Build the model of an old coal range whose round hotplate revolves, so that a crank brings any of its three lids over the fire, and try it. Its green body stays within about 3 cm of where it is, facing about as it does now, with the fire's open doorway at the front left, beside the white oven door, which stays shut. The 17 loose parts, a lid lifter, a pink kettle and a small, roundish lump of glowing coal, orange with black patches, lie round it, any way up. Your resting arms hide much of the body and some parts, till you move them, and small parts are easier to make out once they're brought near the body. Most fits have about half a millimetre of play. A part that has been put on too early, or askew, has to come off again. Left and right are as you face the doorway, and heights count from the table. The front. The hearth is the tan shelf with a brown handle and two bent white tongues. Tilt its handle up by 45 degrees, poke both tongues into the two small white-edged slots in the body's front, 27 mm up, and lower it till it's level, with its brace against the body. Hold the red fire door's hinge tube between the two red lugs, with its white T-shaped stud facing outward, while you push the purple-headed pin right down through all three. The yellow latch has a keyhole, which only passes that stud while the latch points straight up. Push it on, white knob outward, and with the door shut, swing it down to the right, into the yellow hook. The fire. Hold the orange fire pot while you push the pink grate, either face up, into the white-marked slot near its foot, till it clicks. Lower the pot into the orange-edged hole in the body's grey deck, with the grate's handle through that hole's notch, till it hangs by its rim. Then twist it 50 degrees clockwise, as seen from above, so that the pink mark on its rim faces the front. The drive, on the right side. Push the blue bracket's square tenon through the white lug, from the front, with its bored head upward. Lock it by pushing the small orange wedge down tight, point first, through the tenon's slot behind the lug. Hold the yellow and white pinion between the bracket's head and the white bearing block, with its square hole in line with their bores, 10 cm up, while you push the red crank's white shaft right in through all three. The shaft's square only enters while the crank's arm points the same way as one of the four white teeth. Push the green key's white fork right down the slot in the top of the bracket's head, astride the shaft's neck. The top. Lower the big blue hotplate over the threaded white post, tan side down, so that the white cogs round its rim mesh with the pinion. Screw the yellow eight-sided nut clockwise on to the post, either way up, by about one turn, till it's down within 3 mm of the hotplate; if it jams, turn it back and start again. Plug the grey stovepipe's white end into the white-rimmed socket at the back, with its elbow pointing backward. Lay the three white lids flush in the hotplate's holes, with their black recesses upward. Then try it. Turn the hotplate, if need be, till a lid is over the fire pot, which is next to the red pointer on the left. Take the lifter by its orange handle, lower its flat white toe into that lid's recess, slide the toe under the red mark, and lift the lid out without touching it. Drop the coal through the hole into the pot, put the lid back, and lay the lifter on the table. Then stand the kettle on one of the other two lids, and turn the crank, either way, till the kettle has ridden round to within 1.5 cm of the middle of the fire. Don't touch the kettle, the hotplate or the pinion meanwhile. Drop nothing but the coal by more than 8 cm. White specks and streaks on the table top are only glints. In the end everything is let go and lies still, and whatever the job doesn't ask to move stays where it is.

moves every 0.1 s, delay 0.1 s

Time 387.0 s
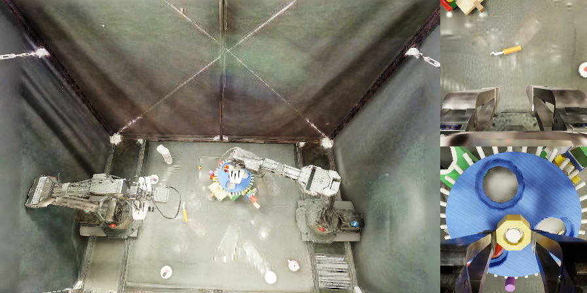C563 R516776353500600499514501599036 L436745310529596500503499600031

hold
R500501500
R500499500501500501490
R500499500501500501517
R500500499501500501517
R499500499501500501514
R499499500
R499498499
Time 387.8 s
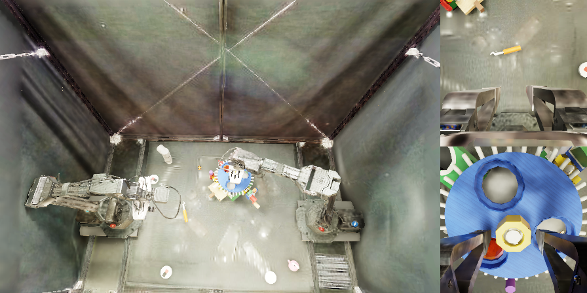C563 R516777353500600499515501599051 L436745310529596500503499600031

R500498499
R499497499
R500497499
R500497500
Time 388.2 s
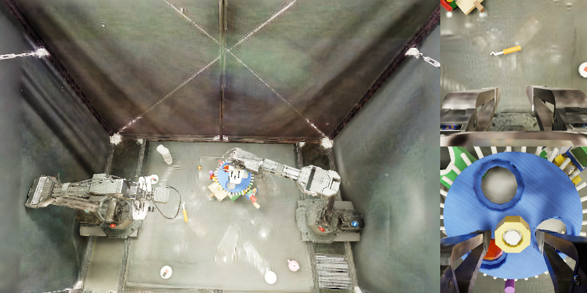C563 R516777353500600499515501599051 L436745310529596500503499600031

R500497501
hold
R501499500500483500500
R502500499500466499500
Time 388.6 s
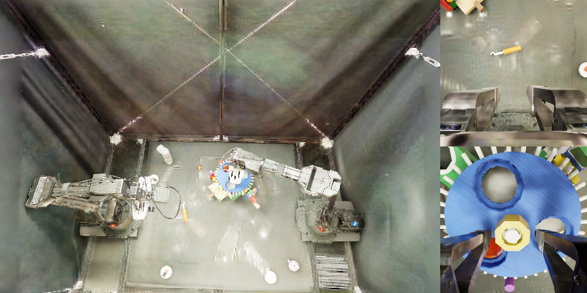C563 R516776353500600500511500599051 L436745310529596500503499600031

R502500499500449500500
R502501500501440500500
R500500501501436500500
R499500502501436500500
